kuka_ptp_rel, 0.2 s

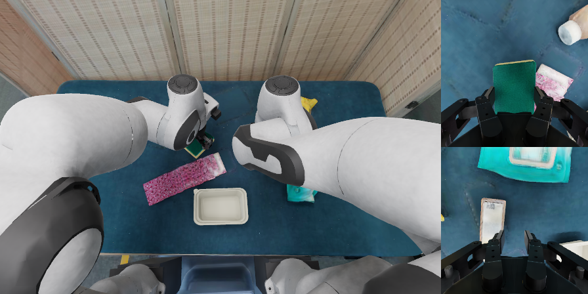R joints 28 -3 -18 -150 -3 143 64, 403 -177 126, -8 -3 -100, -99 10 7, 33. L joints -18 15 -5 -135 2 150 -25, 471 45 86, 0 -1 -100, -70 -71 1, 59. Camera 125 -34 867, 38 0 -93, -4 -100 -1

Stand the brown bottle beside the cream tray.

R: PTP_REL {A1 0.89, A2 5.12, A3 1.45, A4 4.06, A5 -6.35, A6 -0.40, A7 10.13}
R: GRIP(48.1)
L: GRIP(58.3)
